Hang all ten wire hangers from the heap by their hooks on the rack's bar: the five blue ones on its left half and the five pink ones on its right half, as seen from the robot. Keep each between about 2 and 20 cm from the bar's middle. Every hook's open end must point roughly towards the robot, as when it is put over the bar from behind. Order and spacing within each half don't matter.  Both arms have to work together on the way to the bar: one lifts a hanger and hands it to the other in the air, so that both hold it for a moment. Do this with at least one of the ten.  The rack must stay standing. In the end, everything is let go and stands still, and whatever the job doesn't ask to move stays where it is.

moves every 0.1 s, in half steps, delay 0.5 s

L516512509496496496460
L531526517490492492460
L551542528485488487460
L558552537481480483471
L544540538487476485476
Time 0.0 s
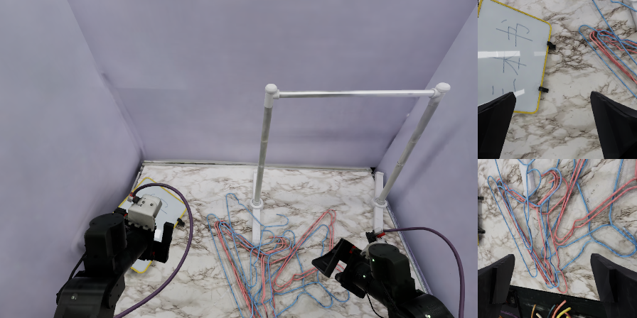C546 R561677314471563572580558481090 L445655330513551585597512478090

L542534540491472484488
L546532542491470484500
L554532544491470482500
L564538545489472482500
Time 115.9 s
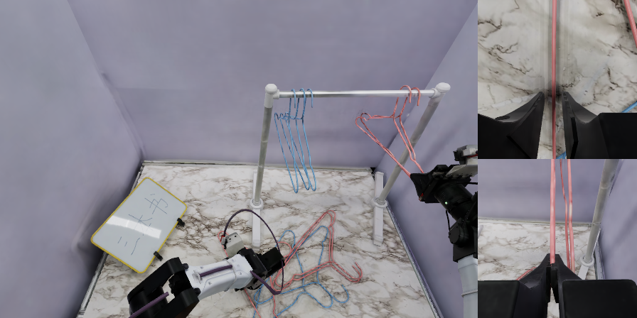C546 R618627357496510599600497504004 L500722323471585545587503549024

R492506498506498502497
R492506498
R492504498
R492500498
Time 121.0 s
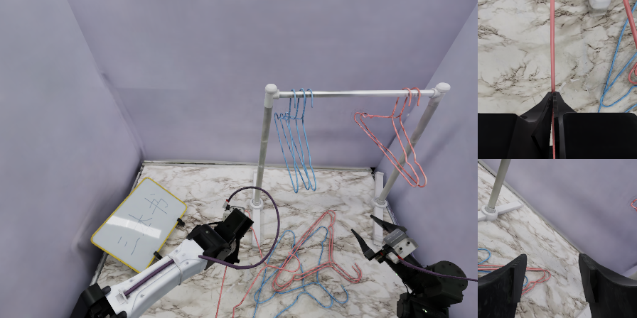C546 R583658335445492583570441541062 L493693330513588545597498476004

R447552488522482461500 L527458511513568475497
R447554488520482461500 L527456511515568475497
R449554484520484461500 L524462509513568475497
R453556482520486461500 L522470505511568477497
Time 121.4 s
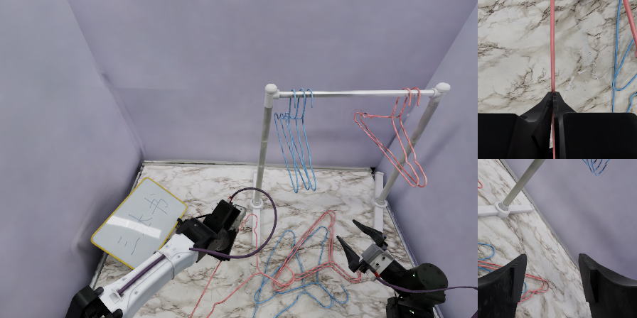C546 R574664333433494574552426542062 L491693331526590536588495452004

R457558480518490461500 L522478501511568477497
R459556478518492459500 L520480501509568478497
R457556476518490459500 L520480499509568478497
R457560478516490461500 L520478501509568478497
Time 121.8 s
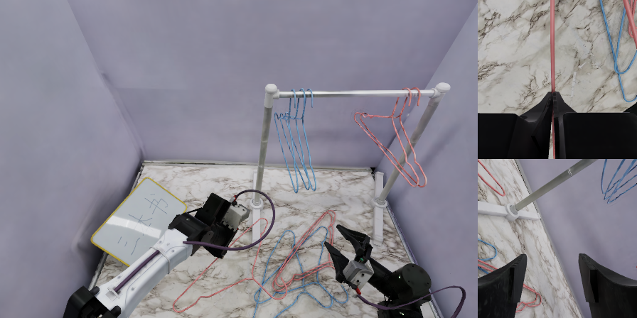C546 R564668331423498564533413536062 L492690332540587529571491430004

R453566480514486463500 L520478499509568478497
R451568480512484465500 L518480493509568476497
R447560486509476472500 L516480491507566476497
R443552491505472478500 L514480491507566476497
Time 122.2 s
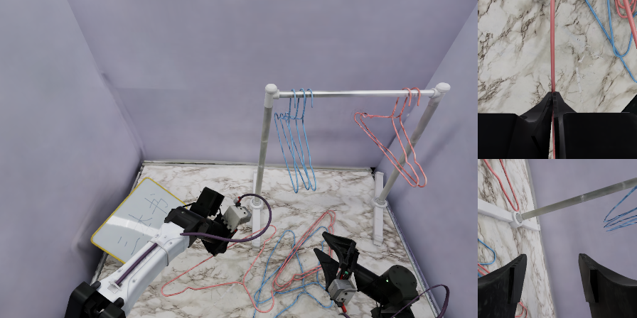C546 R555671326417503555513404525062 L491690332550585518549489414004

R442546499499466488500 L516480491505562476497
R436524501500462496500 L514480489505558476497
R450494502506468502500 L513482485503544478497
R454474500512470505500 L513480483501534478497
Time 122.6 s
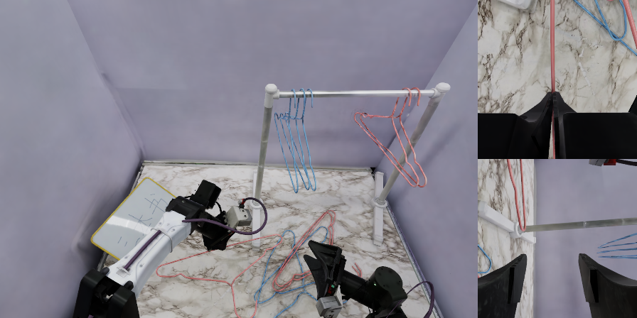C546 R547675321411509545497401514062 L491690333557582504523489403004

R458474498512474507500 L513480485501526480497
R456488498506474506500 L516478489501522480497
R460496500502478504500 L516480493499518480497
R472492499504484504500 L516482491499514482497
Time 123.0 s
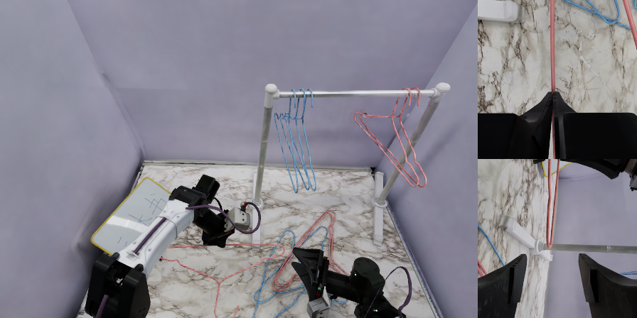C546 R539686322407518531488403521062 L491690334559580491498490400004

R478490501504488504500 L516482493497510482497
R478494501502488502500 L516482491497506484497
R476498501500488502500 L516480493497504484497
R474500503498488502500 L516482495497502484497
